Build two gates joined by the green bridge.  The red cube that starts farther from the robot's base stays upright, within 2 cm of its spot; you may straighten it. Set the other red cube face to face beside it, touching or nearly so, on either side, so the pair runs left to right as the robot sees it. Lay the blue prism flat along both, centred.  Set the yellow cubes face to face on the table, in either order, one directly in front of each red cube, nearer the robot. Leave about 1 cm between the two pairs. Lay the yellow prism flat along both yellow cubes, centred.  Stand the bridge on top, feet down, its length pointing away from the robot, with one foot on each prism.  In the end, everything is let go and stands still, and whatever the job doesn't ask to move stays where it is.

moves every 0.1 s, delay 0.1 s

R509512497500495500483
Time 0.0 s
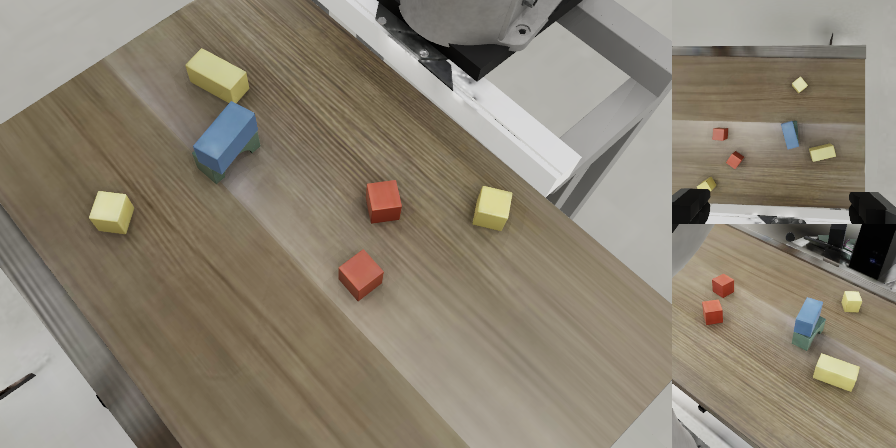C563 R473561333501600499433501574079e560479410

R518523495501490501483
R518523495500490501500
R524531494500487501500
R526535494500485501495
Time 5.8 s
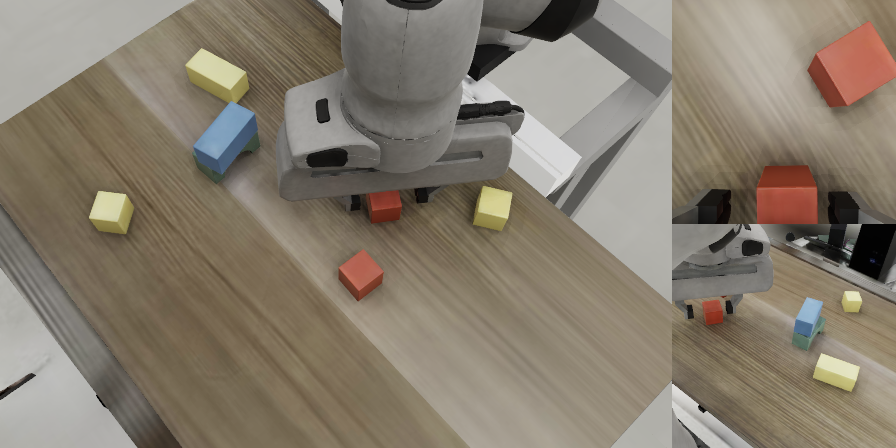C563 R510637323501600500401501489055e519484346

R496502497
R496502497
R496502497
R497502498500499500495
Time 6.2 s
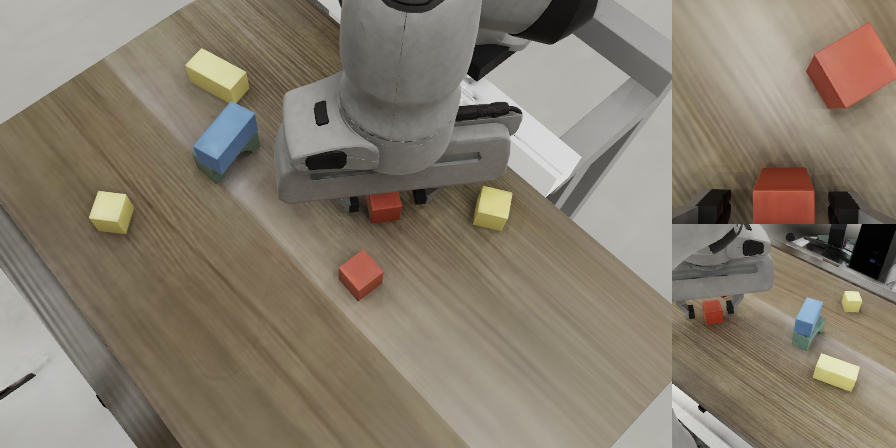C563 R510637323500600500401500488055e519484345

R499502499500500500495
R500501500500500500495
R500500500500500500505
R501500500
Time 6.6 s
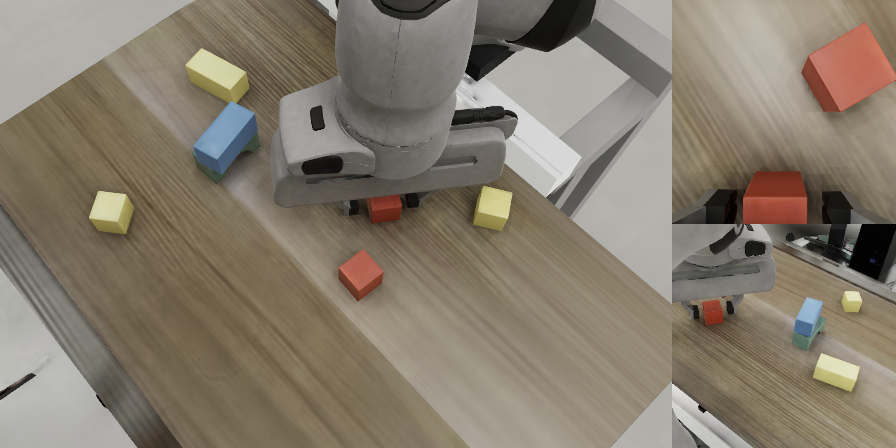C563 R509638322500600500401500487048e518485345

hold
hold
R501499500500500500495
R501500500500500500495
R501500500500500500491
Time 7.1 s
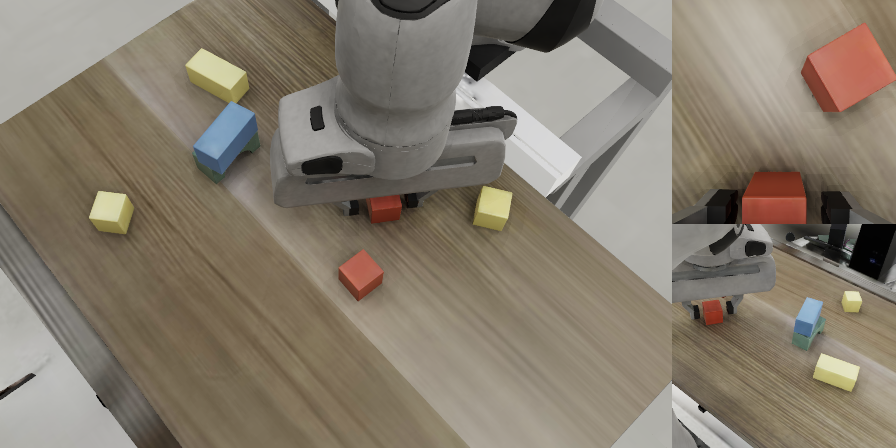C563 R509638322500600500401500487042e518485344

R501500500500500500491
R501500500500500500491
R501500500500500500491
R501500500500500500495
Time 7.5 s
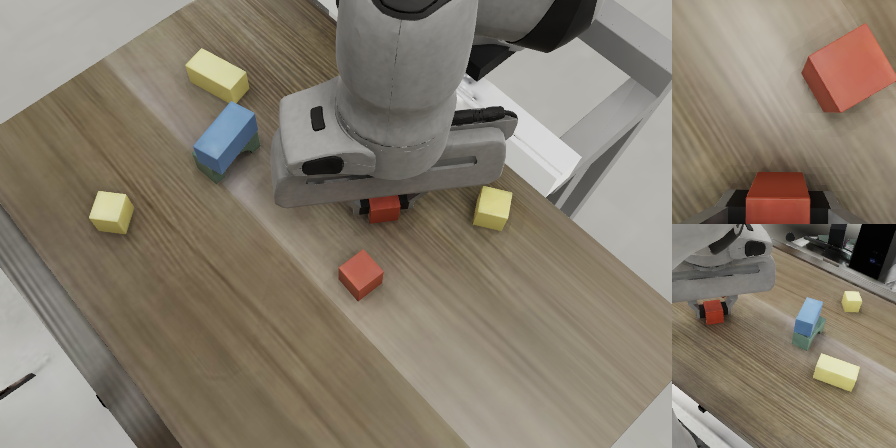C563 R509638322500600500401500487028e518485344

R501500500500500500495
R501500500500500500495
R500500501500501499506
R500500501
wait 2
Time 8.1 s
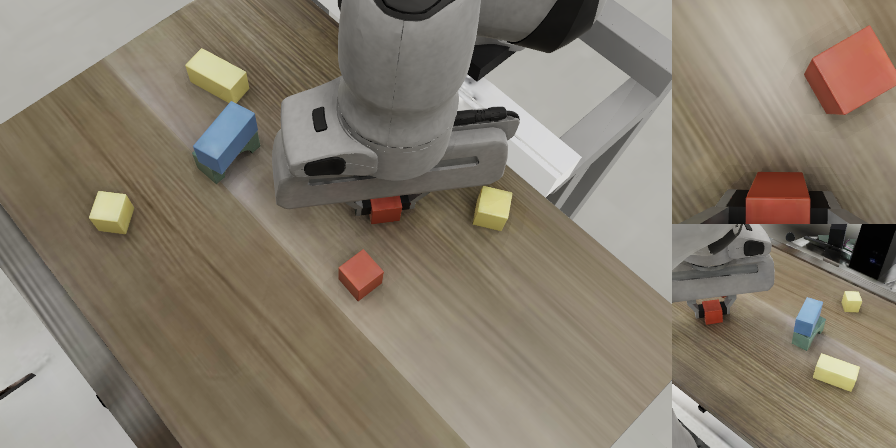C563 R510638322500600500401500487028e518485344

hold
hold
hold
hold
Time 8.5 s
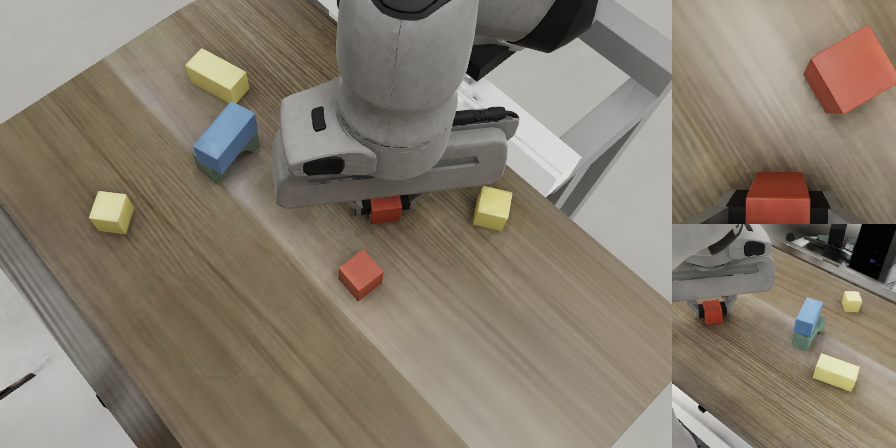C563 R510638322501600500401501487028e518485345

hold
hold
hold
hold
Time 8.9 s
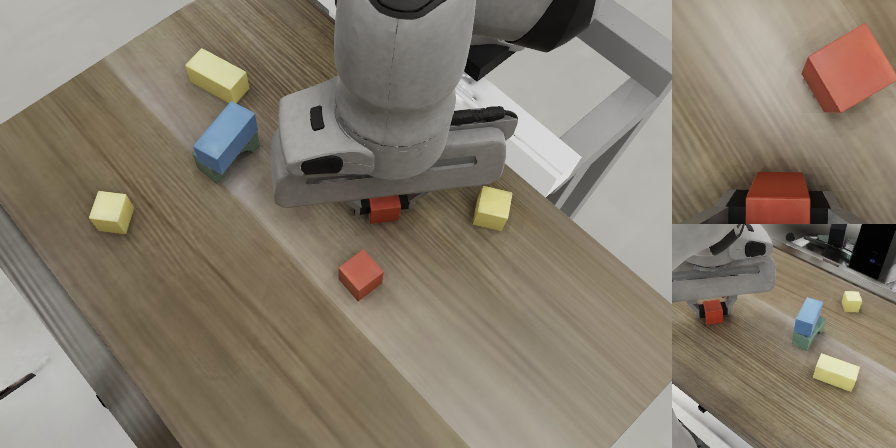C563 R509638322501600500401501488028e518485345

R501492501503498500500
R501485503505496499500
R496476498504488499500
R490468490501482499500
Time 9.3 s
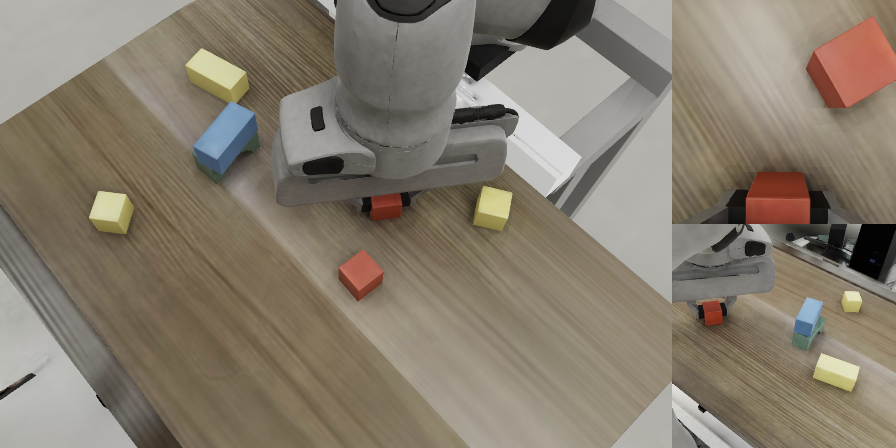C563 R510637323502600503401502486028e518484347

R479468480498476501500
R471473475496474502500
R469485474497473503500
R473495475498475502500
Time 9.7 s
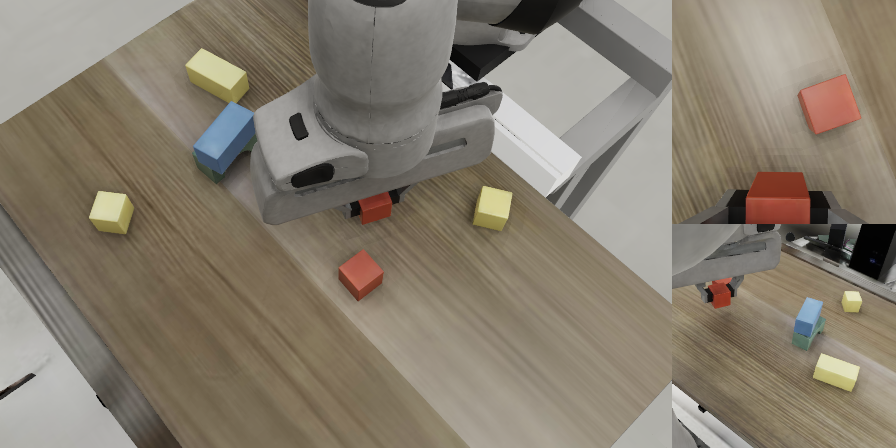C563 R505631318502600501406502466028e516479355

R478502478500478501500
R485504484501484500500
R491509488502487500500
R496512491502488500500
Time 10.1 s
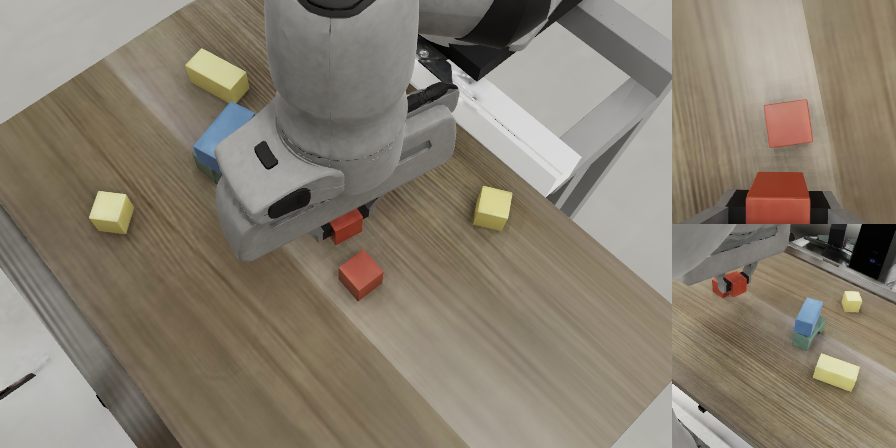C563 R499630314500600499414500450028e513480356

R498514492502489500500
R497514492501489501500
R497512491501491501500
R499511490500493501500
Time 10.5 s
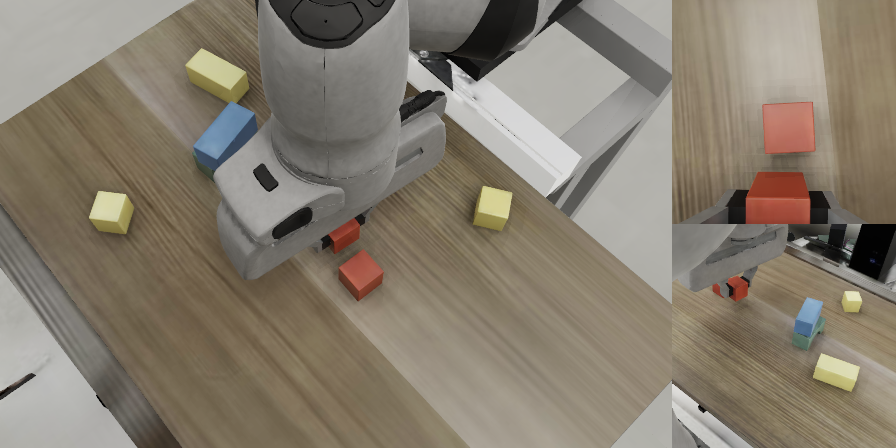C563 R499633313501600501418501443028e511482353

R500510490499495501500
R501510490499496501500
R500509491499496501500
R500506491499497501500
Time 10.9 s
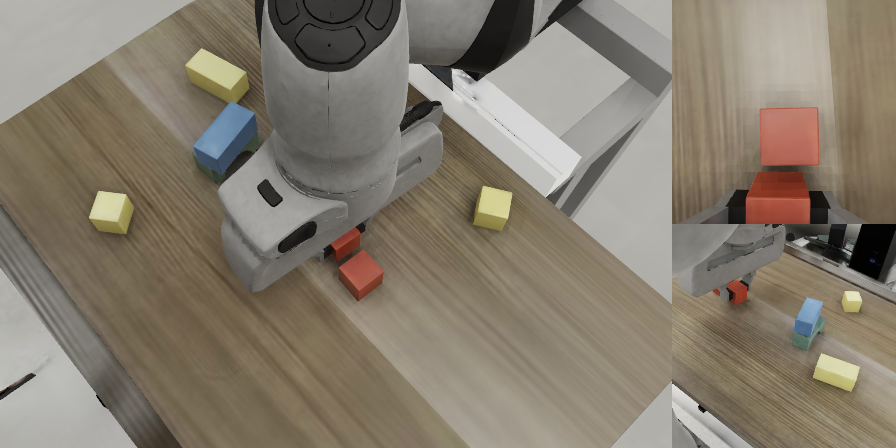C563 R499636312501600501420502441028e510484349

R499503492499497501500
R498501492499497501500
R498500493499497501500
R498500493
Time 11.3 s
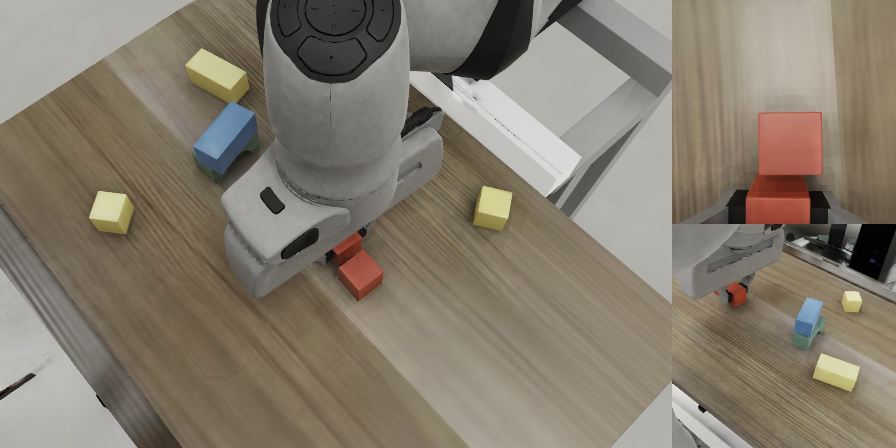C563 R499637312501600501420502440028e510485348

R499500494
R499501496
R500501498
hold
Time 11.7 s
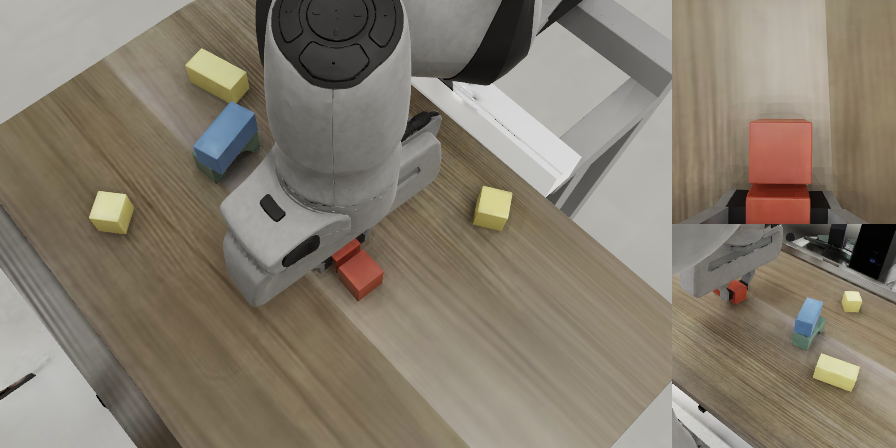C563 R499637310500600501421501438028e510485347

hold
hold
hold
hold
R500499500500501500528
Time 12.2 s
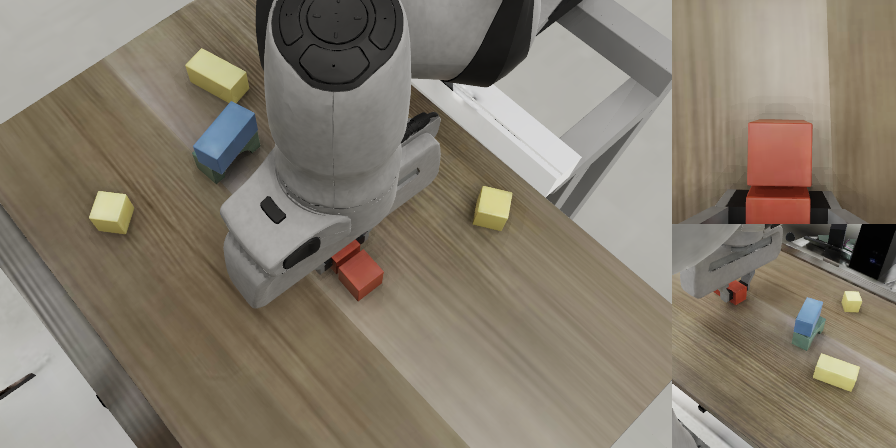C563 R499637310500600501422501438028e510486347

R500499500500501500528
R500499500500501500521
hold
hold
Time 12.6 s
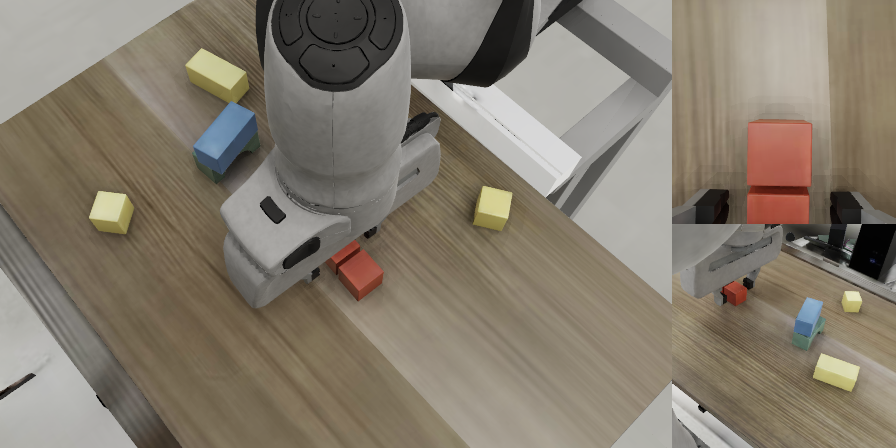C563 R499637310500600501422501438057e510486347

hold
hold
R501493501
R501487502
R502483501500502500500
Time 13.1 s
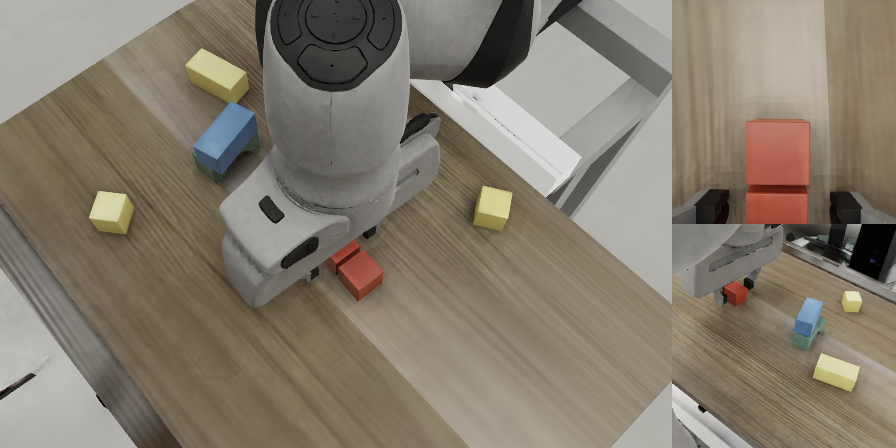C563 R499637310500600500421500438057e511485347

R502480501500505500500
R503479502501506500509
R503478504502508500509
R504483503502508500519
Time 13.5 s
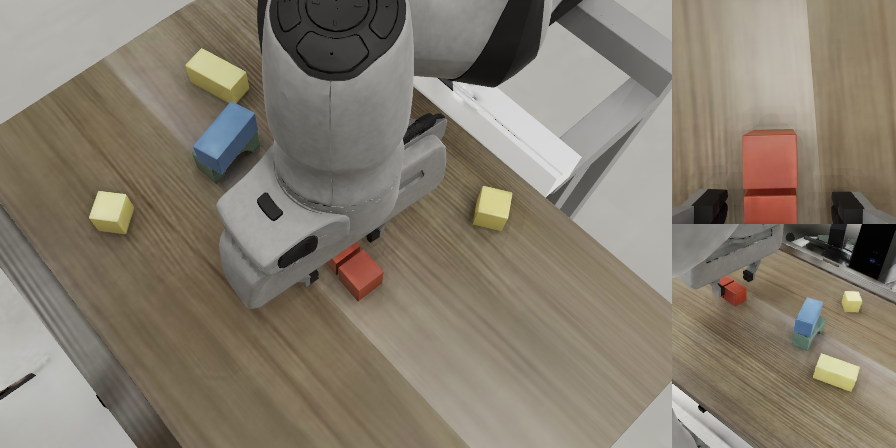C563 R499634308501600499419500441062e511484350

R505487502502508500513
R506491501502508500508
R506494501502507500500
R505495503503526500500
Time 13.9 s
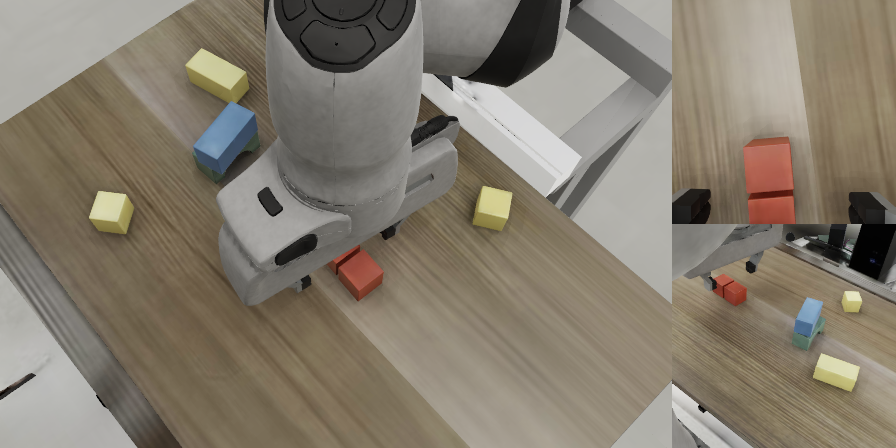C563 R500631306501600498415500447078e513482352

R503495504503544500500
R503495504503559500500
R504495504503565500500
R504495505503568500500
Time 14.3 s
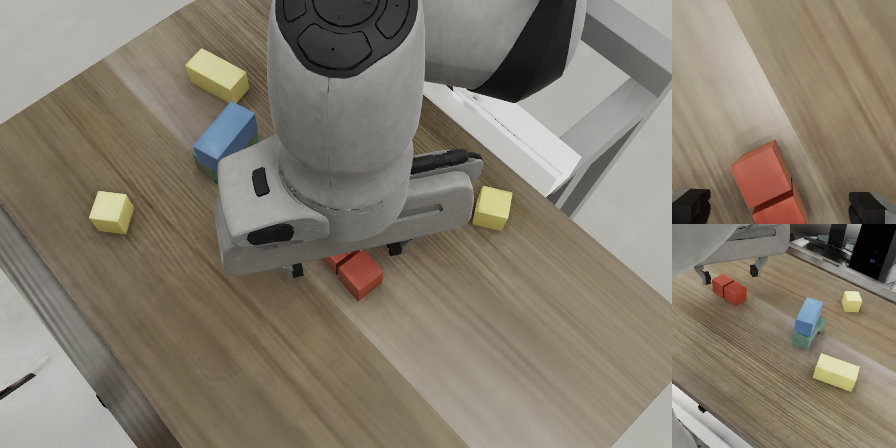C563 R500631306501600498401501486078e515482351

R504495506502569500500
R503494506502569499500
R503494506502570499500
R503494506501550499500
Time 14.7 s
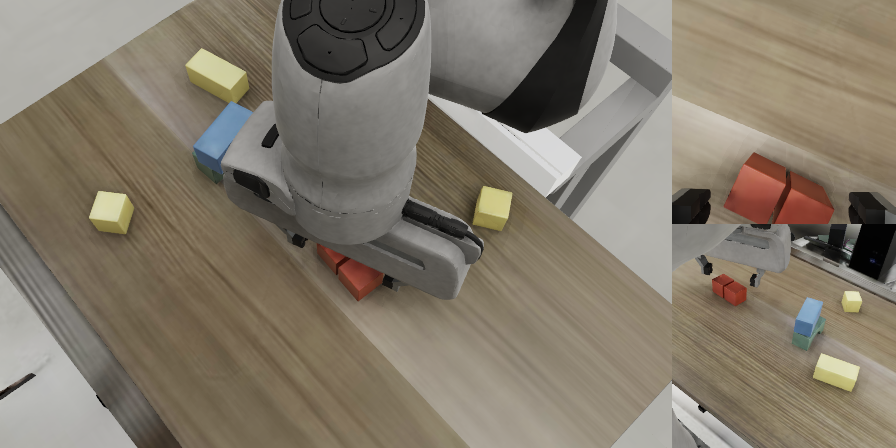C563 R500631306500600499415501553078e519482349

R504494505501529499500
R504494505501514499500
R503494505501507499500
R503494505501504499500
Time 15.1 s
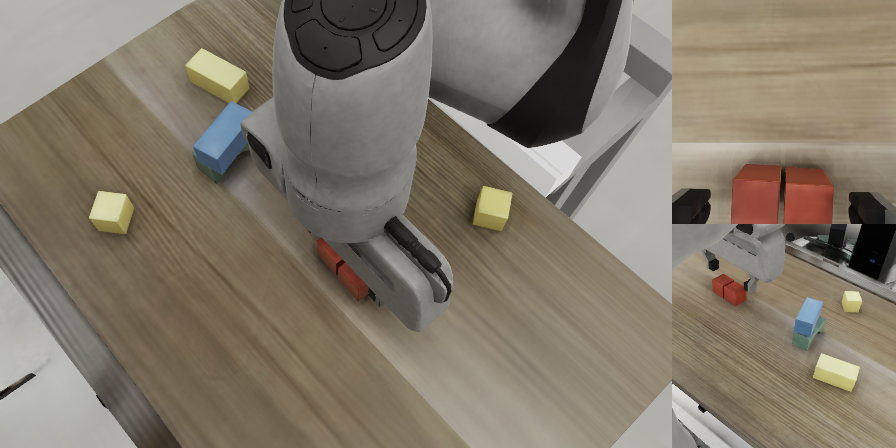C563 R500631306500600499436501577078e520482349

R504494504
R504495504
R503496503
R502497502
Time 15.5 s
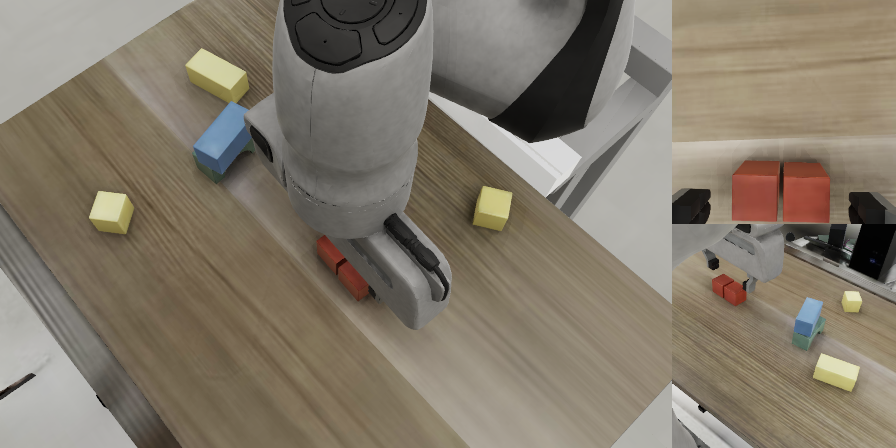C563 R500630307501600499438501579078e521481350

hold
hold
hold
hold
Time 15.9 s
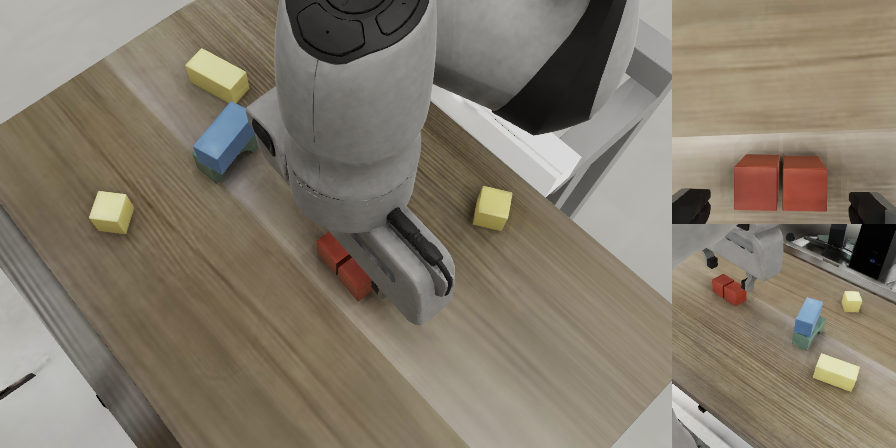C563 R501630307501600499438501579078e521481351

R500502499
R500502499
R499502499
R499502499
R499502500
R499502500
R499509498
R498515496
R498517495
R497519494
R497518493
R497518494
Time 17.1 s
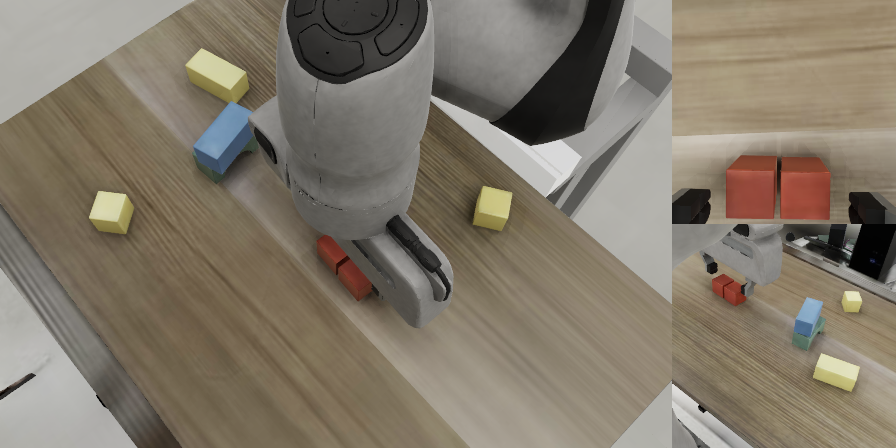C563 R501633308501600501438500579078e520482348

R497515494
R497514495
R498513496
R498510496
